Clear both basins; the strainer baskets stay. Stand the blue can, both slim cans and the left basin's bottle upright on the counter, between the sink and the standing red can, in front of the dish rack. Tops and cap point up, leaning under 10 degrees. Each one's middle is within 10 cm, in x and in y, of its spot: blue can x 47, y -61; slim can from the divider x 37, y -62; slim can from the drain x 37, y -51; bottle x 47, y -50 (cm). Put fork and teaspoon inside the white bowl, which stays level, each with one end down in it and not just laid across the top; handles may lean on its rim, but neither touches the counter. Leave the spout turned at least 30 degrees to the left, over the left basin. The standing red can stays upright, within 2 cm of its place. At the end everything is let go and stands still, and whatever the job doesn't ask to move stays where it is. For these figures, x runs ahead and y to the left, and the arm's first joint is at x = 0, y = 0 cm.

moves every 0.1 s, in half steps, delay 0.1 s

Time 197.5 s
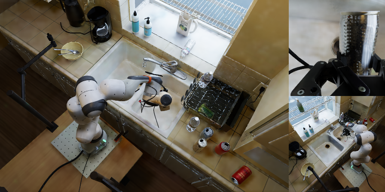C564 R531843415498583556558456568055e432731359

R467452470519508505490
R489488494506500501490
R506508513
R505502505
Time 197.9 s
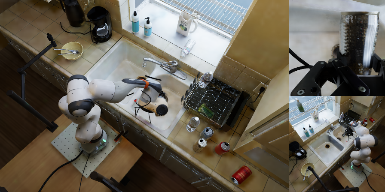C564 R526838412498578562562452562055e422730360

R502496498
hold
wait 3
R519492485510514510490e515500493
R570474437537550535490e556504469
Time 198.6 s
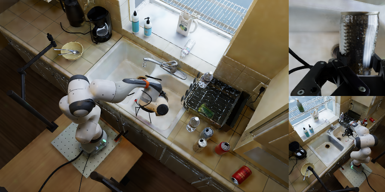C564 R527837411499577564566453559055e427730357

R636450357569584557490e605516433
R676438268591600562490e633530399
R665440216592598554490e617544386
R616446228577578536490e578544398
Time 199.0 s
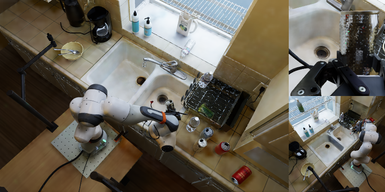C564 R558826366530534589595481475055e443734344

R562466316548546518490e542532432
R525488439517516507490e518514479
R510498510
R504498513
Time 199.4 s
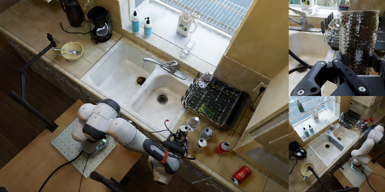C564 R566822344546520587589496454055e451739332

R499500494
R501502494
hold
hold
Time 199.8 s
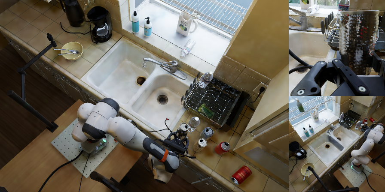C564 R566822343546519586588496454055e451739333

hold
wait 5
R517514495509502497490
R530526489517502497490
R524526490515500496490
